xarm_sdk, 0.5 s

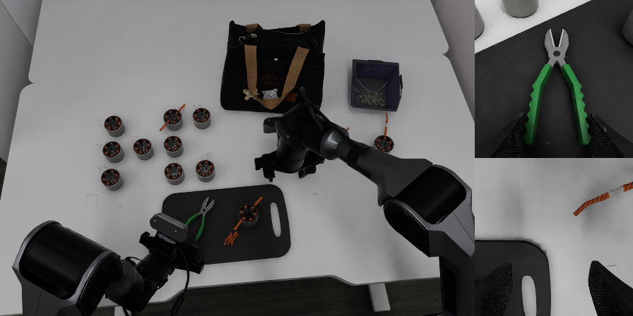R 355 -67 65, -1 2 -100, 2 -100 -2, 62. L 238 161 23, 59 -37 -72, -53 -85 1, 48. Camera -3 56 897, 44 -2 -90, -7 -100 -1
right.set_servo_cartesian([354.7, -67.5, 65.4, -179.1, 0.3, 1.3])
right.set_gripper_position(521)
left.set_servo_cartesian([238.2, 160.9, 22.5, 179.5, -44.0, -31.7])
left.set_gripper_position(406)

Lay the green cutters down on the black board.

right.set_servo_cartesian([357.6, -69.4, 73.2, -179.1, -0.2, 1.8])
right.set_gripper_position(530)
left.set_servo_cartesian([239.5, 161.2, 23.6, 179.9, -44.4, -32.1])
left.set_gripper_position(591)
